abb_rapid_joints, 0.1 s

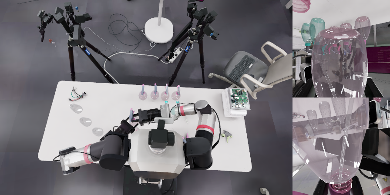R joints -79 -39 98 -100 142 23 -62, 205 160 291, -19 97 -15, -97 -16 20, 30. L joints 17 67 -43 -132 88 -25 -24, 194 162 232, 73 -54 -42, 59 80 0, 70. Camera -6 52 1386, 32 2 -95, 5 -100 0
T_ROB_R: MoveAbsJ [-79.0,-38.7,98.4,-99.6,142.0,22.9,-62.3], vmax, fine, tool0;
T_ROB_R: g_MoveTo 29.7;
T_ROB_L: MoveAbsJ [17.4,67.4,-42.8,-132.2,87.9,-25.4,-24.1], vmax, fine, tool0;
T_ROB_L: g_MoveTo 70.3;

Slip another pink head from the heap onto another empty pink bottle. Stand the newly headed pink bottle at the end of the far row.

T_ROB_R: MoveAbsJ [-70.7,-41.0,91.4,-105.7,140.2,13.7,-69.5], vmax, fine, tool0;
T_ROB_R: g_MoveTo 0.0;
T_ROB_L: MoveAbsJ [17.4,67.4,-42.7,-132.2,87.9,-25.5,-24.1], vmax, fine, tool0;
T_ROB_L: g_MoveTo 29.9;
